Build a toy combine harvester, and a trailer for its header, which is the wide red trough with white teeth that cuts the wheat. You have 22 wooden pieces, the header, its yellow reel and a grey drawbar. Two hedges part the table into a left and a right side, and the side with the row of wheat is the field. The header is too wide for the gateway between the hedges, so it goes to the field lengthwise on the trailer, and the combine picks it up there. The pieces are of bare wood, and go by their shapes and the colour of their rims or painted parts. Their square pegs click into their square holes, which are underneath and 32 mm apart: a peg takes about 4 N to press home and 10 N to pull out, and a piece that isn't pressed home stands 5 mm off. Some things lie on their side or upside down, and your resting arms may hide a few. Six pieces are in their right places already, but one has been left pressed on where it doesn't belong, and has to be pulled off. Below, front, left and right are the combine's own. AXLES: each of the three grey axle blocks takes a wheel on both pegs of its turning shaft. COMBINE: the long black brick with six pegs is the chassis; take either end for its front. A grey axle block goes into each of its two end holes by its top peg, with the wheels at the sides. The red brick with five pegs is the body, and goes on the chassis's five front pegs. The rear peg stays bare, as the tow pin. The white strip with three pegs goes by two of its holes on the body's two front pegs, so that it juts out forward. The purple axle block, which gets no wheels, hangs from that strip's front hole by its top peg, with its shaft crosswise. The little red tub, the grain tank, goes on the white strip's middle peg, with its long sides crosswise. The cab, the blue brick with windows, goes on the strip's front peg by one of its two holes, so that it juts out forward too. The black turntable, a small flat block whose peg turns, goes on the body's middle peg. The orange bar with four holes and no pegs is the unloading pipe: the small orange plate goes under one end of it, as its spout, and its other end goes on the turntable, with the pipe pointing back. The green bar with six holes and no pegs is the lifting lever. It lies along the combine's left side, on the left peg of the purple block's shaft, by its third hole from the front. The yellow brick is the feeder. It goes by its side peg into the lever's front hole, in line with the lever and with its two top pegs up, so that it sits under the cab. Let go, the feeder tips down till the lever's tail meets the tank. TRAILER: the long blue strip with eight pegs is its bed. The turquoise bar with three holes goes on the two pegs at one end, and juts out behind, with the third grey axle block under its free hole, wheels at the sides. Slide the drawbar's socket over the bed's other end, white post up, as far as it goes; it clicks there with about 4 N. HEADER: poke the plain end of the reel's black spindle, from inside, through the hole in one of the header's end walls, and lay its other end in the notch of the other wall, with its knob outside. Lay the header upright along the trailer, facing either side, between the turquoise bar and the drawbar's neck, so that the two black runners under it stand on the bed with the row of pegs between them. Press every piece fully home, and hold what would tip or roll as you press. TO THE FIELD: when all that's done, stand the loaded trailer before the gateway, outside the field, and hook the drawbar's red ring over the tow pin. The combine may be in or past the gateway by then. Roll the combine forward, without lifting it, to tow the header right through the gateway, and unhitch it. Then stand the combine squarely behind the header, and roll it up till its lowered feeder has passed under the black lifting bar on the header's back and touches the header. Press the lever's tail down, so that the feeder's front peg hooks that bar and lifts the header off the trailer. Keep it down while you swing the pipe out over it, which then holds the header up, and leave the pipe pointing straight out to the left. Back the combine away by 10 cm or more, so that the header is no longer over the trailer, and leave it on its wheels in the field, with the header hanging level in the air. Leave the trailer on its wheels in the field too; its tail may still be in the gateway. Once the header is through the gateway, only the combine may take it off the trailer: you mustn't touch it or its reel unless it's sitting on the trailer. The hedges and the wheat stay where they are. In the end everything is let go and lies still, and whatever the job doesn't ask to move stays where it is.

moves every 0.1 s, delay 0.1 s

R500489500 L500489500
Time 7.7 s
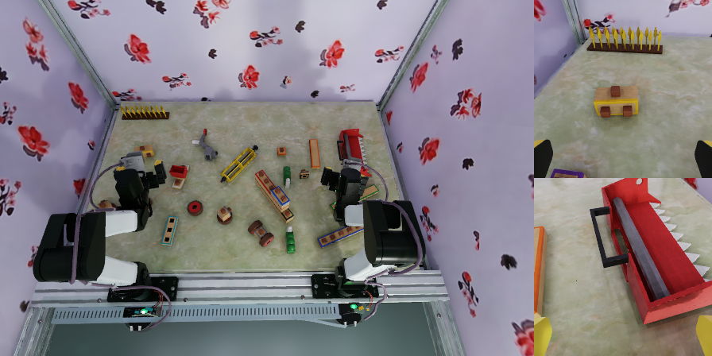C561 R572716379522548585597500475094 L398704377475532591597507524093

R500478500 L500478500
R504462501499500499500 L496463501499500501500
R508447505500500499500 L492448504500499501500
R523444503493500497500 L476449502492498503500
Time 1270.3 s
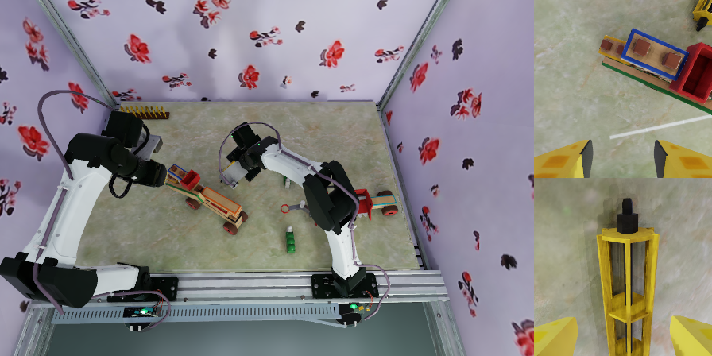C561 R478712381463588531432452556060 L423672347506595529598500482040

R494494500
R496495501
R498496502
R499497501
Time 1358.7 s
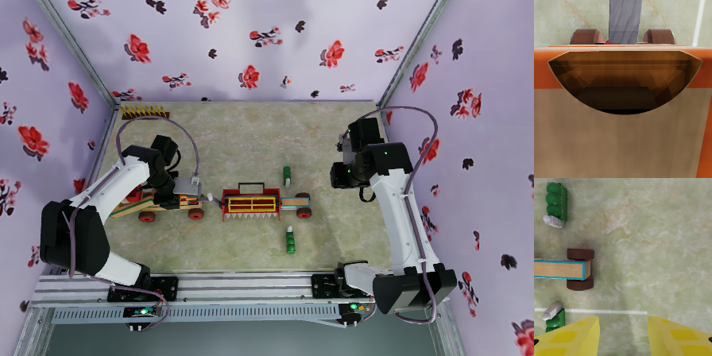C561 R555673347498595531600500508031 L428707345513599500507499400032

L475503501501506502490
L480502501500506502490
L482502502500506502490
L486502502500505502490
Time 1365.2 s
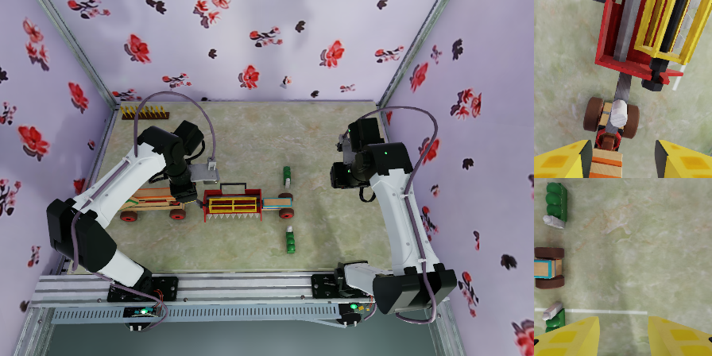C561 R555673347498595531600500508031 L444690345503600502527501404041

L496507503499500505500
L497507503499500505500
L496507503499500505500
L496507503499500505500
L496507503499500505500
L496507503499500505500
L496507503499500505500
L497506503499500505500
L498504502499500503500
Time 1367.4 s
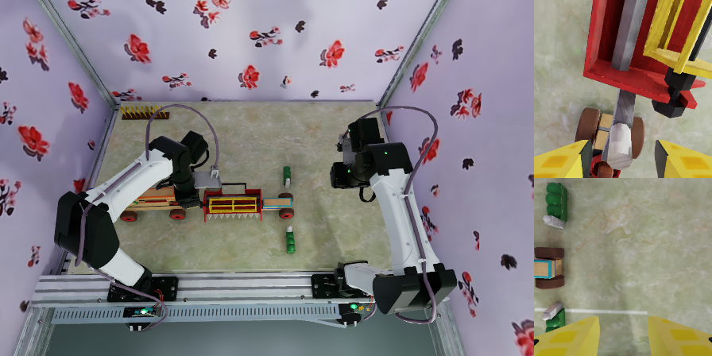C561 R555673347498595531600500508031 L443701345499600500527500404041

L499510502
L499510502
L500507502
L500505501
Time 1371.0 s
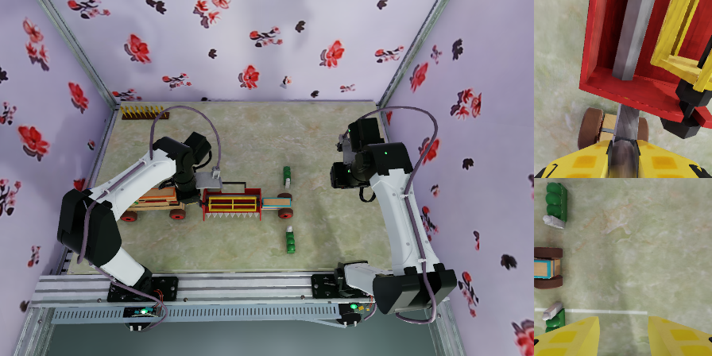C561 R555673347498595531600500508031 L443702346495600501526502404014

L497495499
L497495499
L497495499
L497495499
L497495499
L497495499
L498496499
L498497499
L498498500
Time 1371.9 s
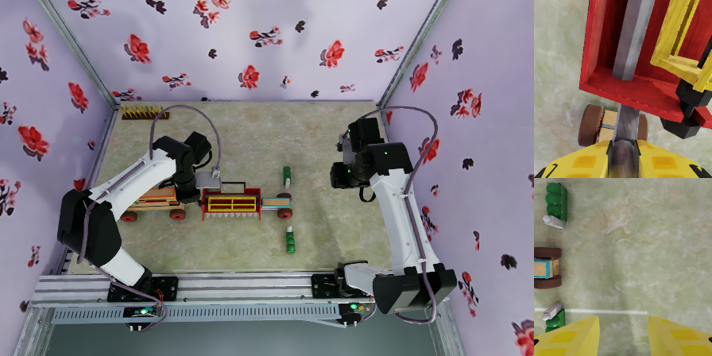C561 R555673347498595531600500508031 L443701346494600501527502404014

L499499500
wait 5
L499499497500498499490
L500499494500496499490
L500499489500494499490
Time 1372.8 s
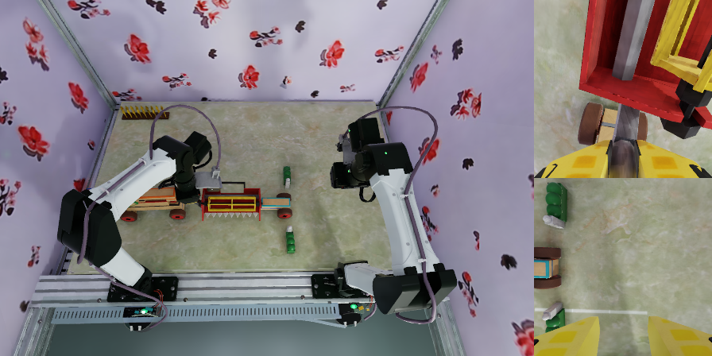C561 R555673347498595531600500508031 L442701346493600501527502404014

L501499485500492499490
L500500479500490499490
L498500474500488498490
L498501471500487498490
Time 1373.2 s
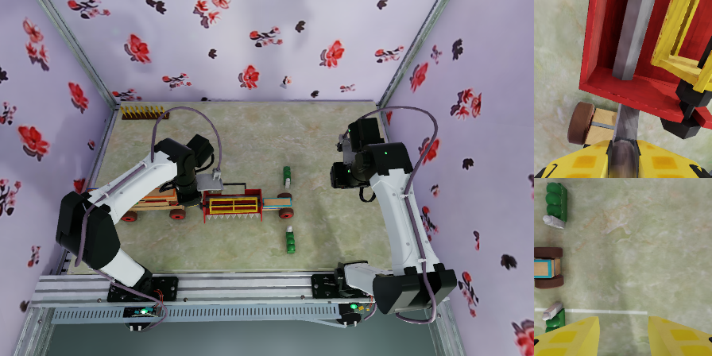C561 R555673347498595531600500508031 L444701342493600500531502405014

L499501469500486498490
L501504468500486497490
L501506466500485496490
L503508466500485495490
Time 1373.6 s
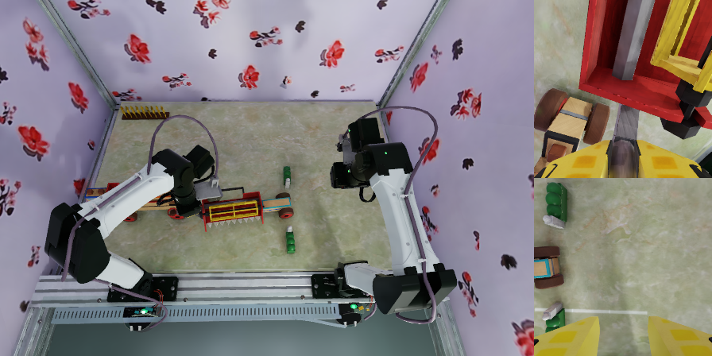C561 R555673347498595531600500508031 L444701334493600500541503409014

L505509467500485495490
L507509468500486495490
L508508468500486495490
L508508468500485495490
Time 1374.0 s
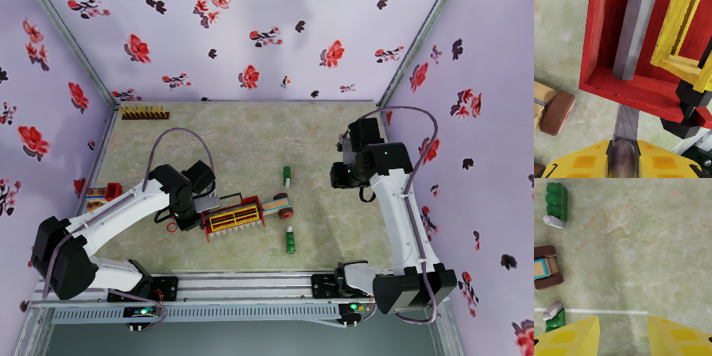C561 R555673347498595531600500508031 L445702324494600501552504415014

L509507468499485495490
L507506477499489495490
L507506480499490495490
L507507481499490495490
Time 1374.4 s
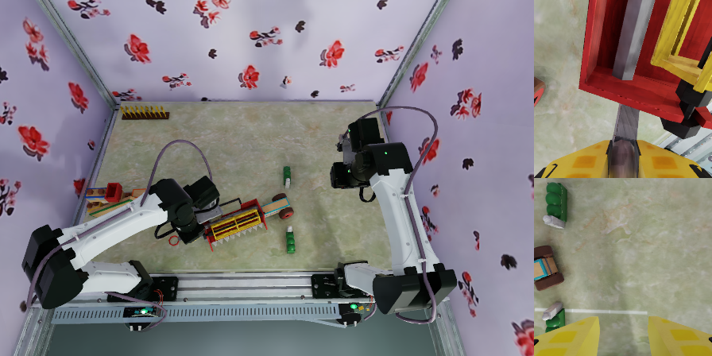C561 R555673347498595531600500508031 L447703317495600502561504421014

L506506484499492495490
L506506485499492495490
L506506486498492495490
L506506486499492495490
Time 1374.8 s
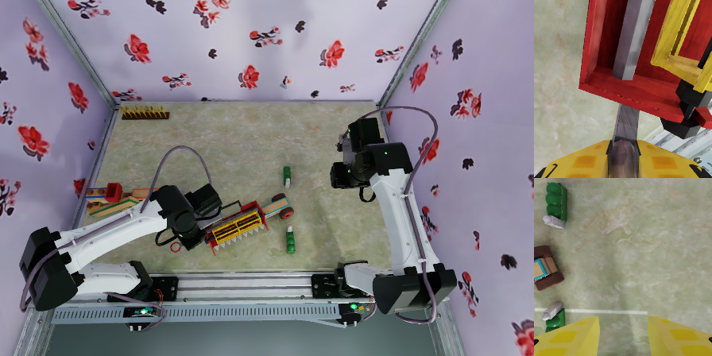C561 R555673347498595531600500508031 L449704312496600502566504425014

L504505489498494496490
L504506490499494495490
L504507489499494495490
L504507489499494495490
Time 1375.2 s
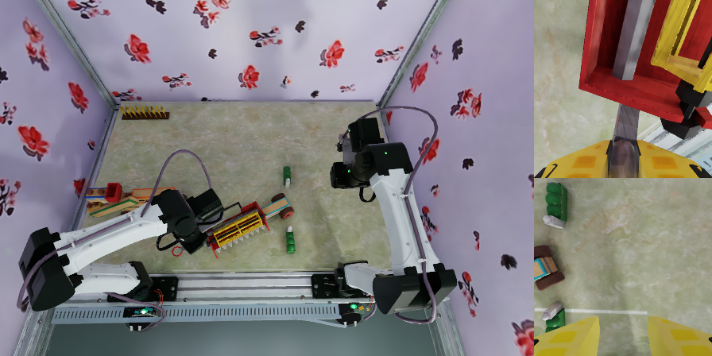C561 R555673347498595531600500508031 L450704310496600502568504427015

L504507490499495495490
L503508491499495494490
L503508493499496495490
L503506494499497495490
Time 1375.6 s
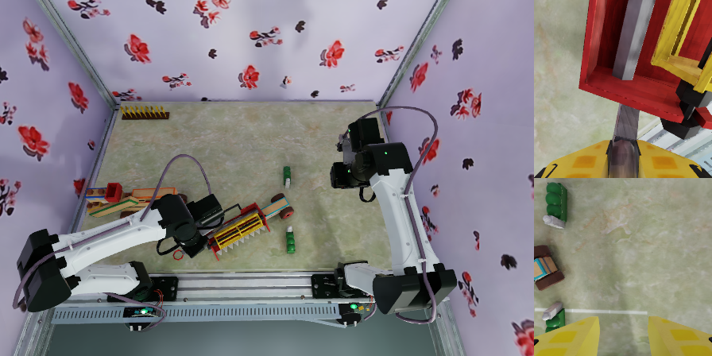C561 R555673347498595531600500508031 L450705309497600503570504429015

L503506495499498496490
L502506495498499496490
L502506495498499496490
L502506495498499496490
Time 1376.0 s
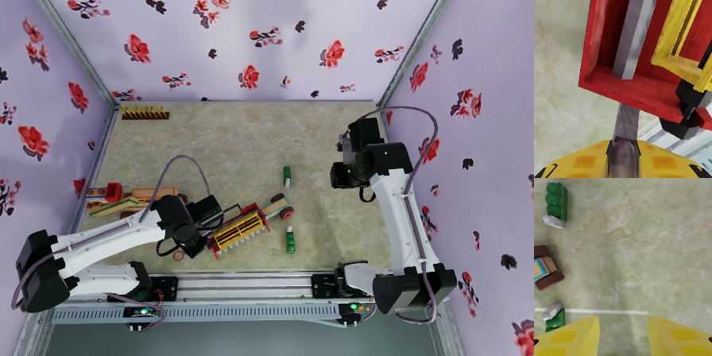C561 R555673347498595531600500508031 L450705308498600503571504430015

L502506495498499496490
L502506495498499496490
L502506495498499496490
L502506496498499496490
L503505496498500496490
L503505497498500497490
L503505497498501498490
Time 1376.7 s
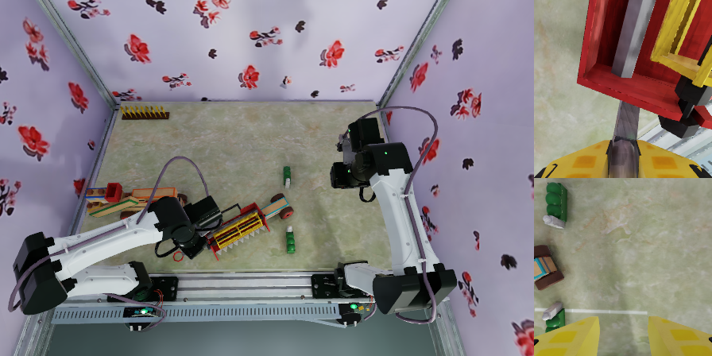C561 R555673347498595531600500508031 L450706308499600504572503431014

L503505497
L503505497
L503505497
L503505497
L503504497
L503504498
L503504497
L503504497
L501504499499500499490
L500503500500500500490
L500503500500500500517
L500503500500500500517
L501502500499500499514
L503500501
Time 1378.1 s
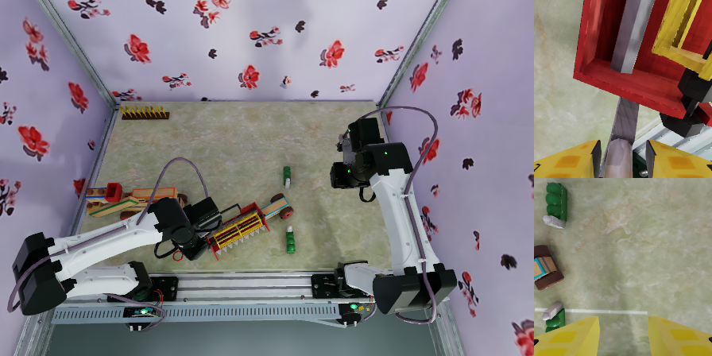C561 R555673347498595531600500508031 L449707307498600503572503431030

L504499501
L504499501
L504491501
L504484501
L504474500
L504464501
L503458504500502498500
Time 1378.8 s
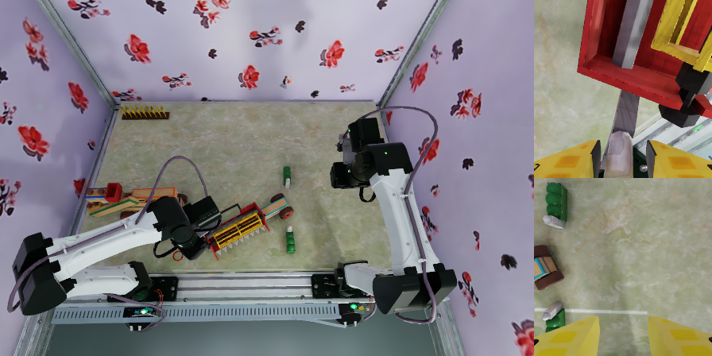C561 R555673347498595531600500508031 L449704308498600503572503431030

L499456505499504499500
L492462516498510499540
L485470526496516500540
L486480524496517501532
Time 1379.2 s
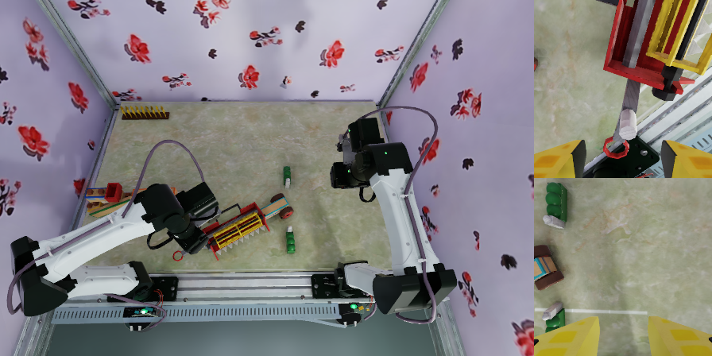C561 R555673347498595531600500508031 L449692312501600505571503430059

L486486524496523500513
L485487527496526498507
L487488526497523497500
L485489528498524495500
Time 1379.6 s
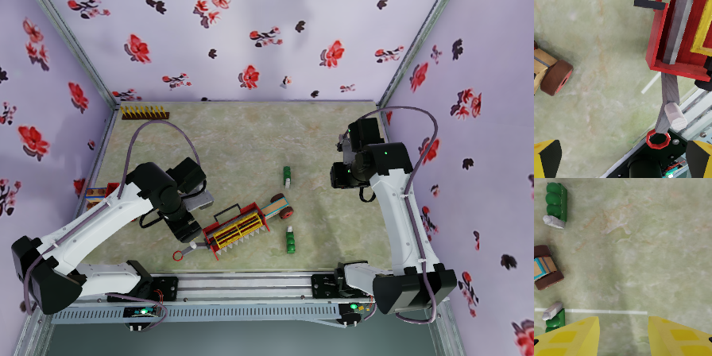C561 R555673347498595531600500508031 L442689321499600502561502421082

L483491527498527494500
L484491526498524494500
L481493527499525494500
L479494526500527493500
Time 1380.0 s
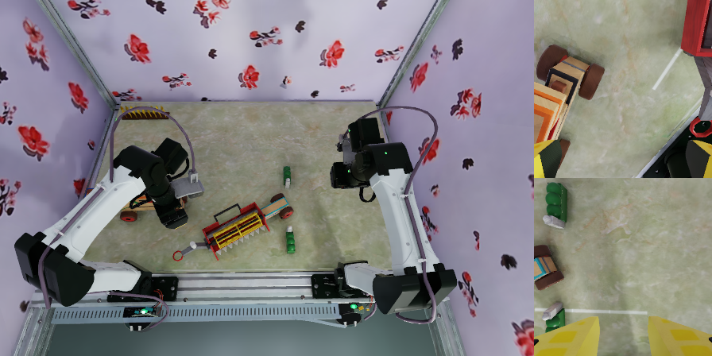C561 R555673347498595531600500508031 L434688331502600500545499411082

L479495525501524493500
L477496524502525493500
L480498523503524493500
L480498523504522493500
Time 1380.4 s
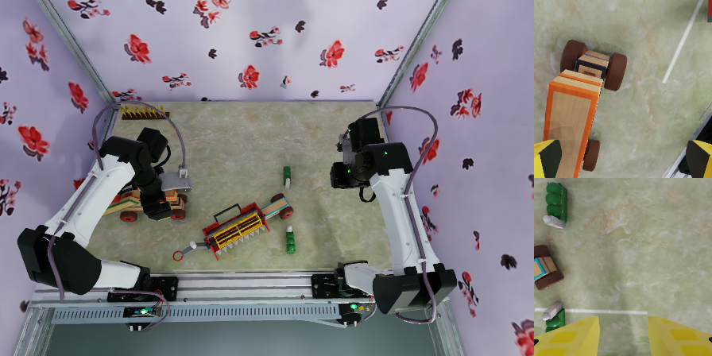C561 R555673347498595531600500508031 L425689336504600497532496405082

L485498522505520493500
L490499521506518493500
L494500519506515494500
L496501517506512494500
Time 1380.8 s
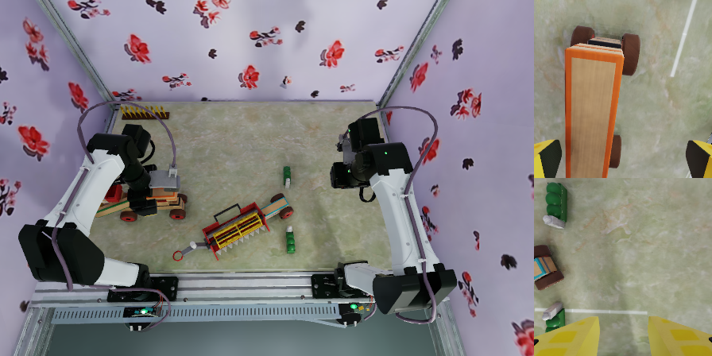C561 R555673347498595531600500508031 L418691340506600497518496402082

L497502515505510495500
L497503513504508495500
L497505511503507496500
L497506510502507496500
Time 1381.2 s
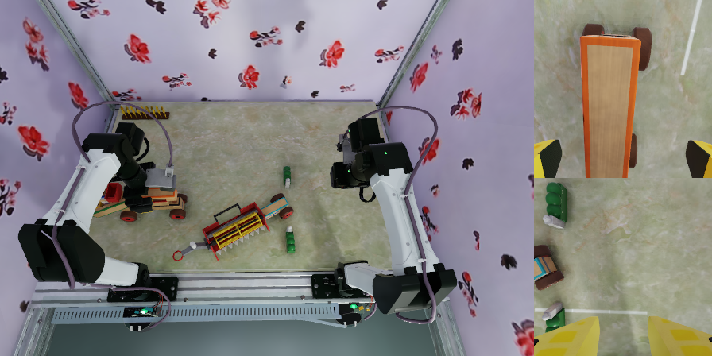C561 R555673347498595531600500508031 L415691343508600501511500401082

L497507509501507496500
L498505507501505496500
L500504506501504496500
L502502505501504496500
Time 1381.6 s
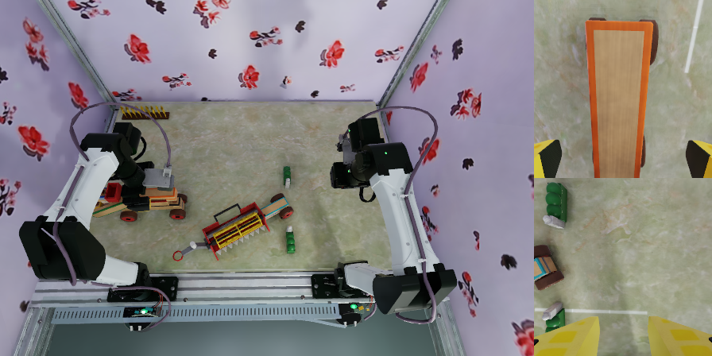C561 R555673347498595531600500508031 L413693344508600501508500400082

L503501504501503496500
L503501504501503496500
L503501504501502496500
L503501504501502496500
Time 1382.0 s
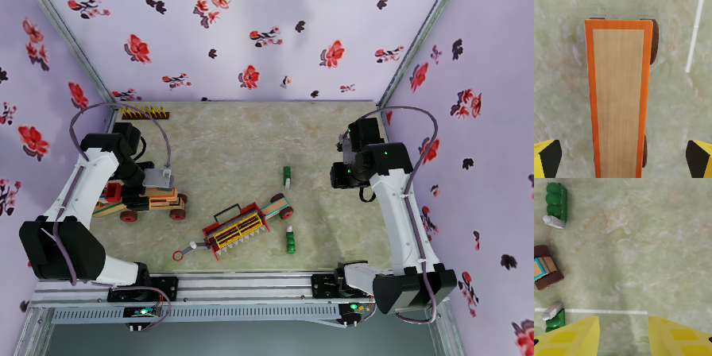C561 R555673347498595531600500508031 L413693344508600501507500400082

L503501504500502496500
L503501504500502496500
L503501504500502496500
L503501504501502496500
L503501504501502496500
L502500503501502497500
L502500503500502497500
L502501503
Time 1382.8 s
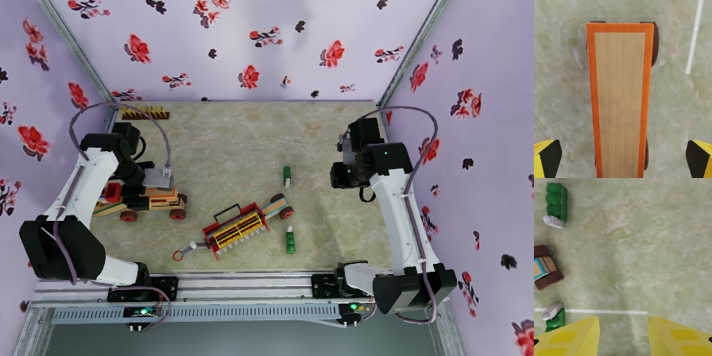C561 R555673347498595531600500508031 L414693344509600501506500400082

L502500503
L502500503
L502499503
L501499503
L501499503
L501499503
L502499503
L502499503
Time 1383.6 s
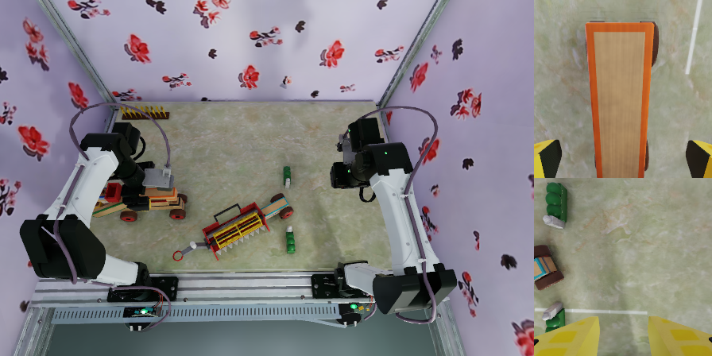C561 R555673347498595531600500508031 L414693344510599500506500400082

L502499503
L501499502
L501499503
L501499502
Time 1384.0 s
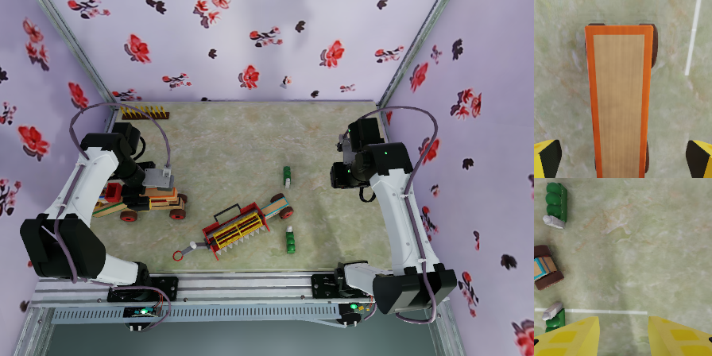C561 R555673347498595531600500508031 L414693344511599500506499400082

L501499502
L501499502
L502507502
L503515502
L504522502
L505523502
